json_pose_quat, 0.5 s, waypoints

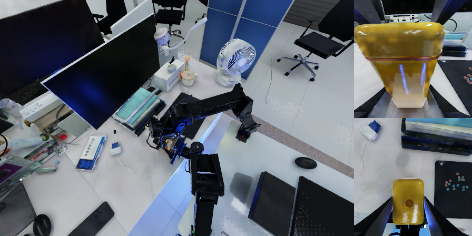R 360 40 128, 40 2 -92, 9 -100 2, 60. L 343 38 39, 98 10 -15, 10 -100 0, 58. Camera 153 222 735, 29 -44 -85, -83 -55 0
{"right": {"position": [0.360, 0.040, 0.128], "rotation": [0.001, 0.978, 0.046, 0.204], "gripper": 0.060}, "left": {"position": [0.343, 0.038, 0.039], "rotation": [0.033, -0.758, -0.036, -0.650], "gripper": 0.058}}

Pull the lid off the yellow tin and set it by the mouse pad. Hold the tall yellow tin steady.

{"right": {"position": [0.368, 0.037, 0.163], "rotation": [0.006, 0.969, 0.036, 0.243], "gripper": 0.019}, "left": {"position": [0.337, 0.043, 0.008], "rotation": [0.057, -0.780, 0.008, -0.623], "gripper": 0.018}}
